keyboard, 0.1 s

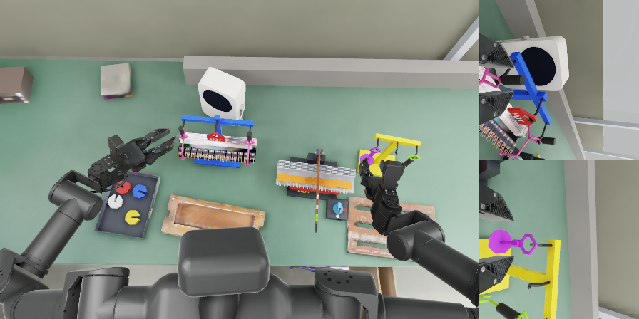R 443 1085 438, 15 54 83, 99 -4 -15, 46. L -208 1055 516, 75 20 63, 65 -2 -76, 31. Camera 1278, 1 92 38, 100 -1 0

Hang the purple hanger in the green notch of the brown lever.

R> d2 w2 e1 j1
